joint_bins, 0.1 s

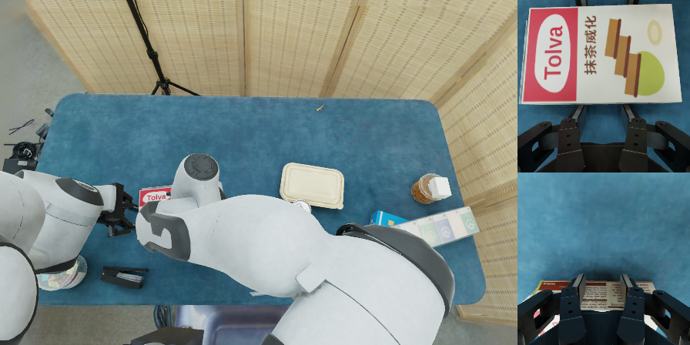R joints 38 36 12 -114 29 158 53, 408 254 28, -8 34 -94, -97 -22 0, 41. L joints 6 15 17 -146 -51 146 103, 386 385 23, 9 -35 -93, -98 -21 -1, 41. Camera 209 17 840, 40 1 -92, 9 -100 2

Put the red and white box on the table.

125 126 129 124 129 130 125 124 130 129 129 129 130 127 130 125
